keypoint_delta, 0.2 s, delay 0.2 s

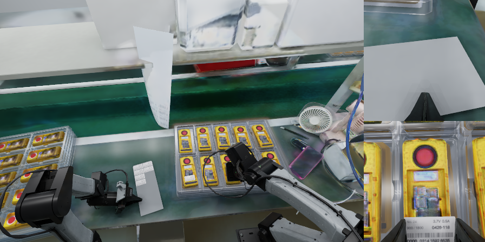R 191 729 359, -2 87 50, 100 -1 6, 43. L -212 833 277, 89 44 11, 13 -3 -99, 0. Camera 847, -3 76 65, 100 3 0

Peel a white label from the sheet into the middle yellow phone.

R498517510503508481494508483 L498506501489520497490520497
